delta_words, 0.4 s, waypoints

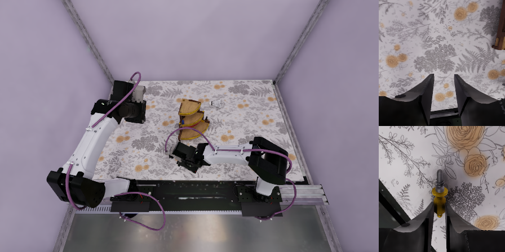R -7 840 247, -30 94 14, 40 0 91, 15. L -239 636 420, 10 82 56, 98 0 -19, 29. Camera 858, -2 86 51, 100 2 0

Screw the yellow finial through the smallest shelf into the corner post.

R right 4 up 23 near 2 tipright 1 close 15 L right 0 open 1
